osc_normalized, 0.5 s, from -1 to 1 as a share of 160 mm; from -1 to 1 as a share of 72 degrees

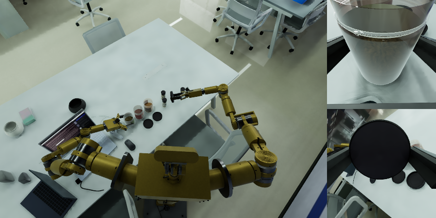R 544 13 289, -10 96 -27, 72 -12 -68, 83. L 454 336 53, 51 -72 -47, -81 -59 2, 89. Camera -179 43 1423, 48 2 -88, 5 -100 1

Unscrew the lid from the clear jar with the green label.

[-0.006, -0.001, -0.008, 0.000, 0.000, 0.000, 0.06, -0.015, 0.036, 0.054, 0.000, 0.000, 0.000, -1.00]
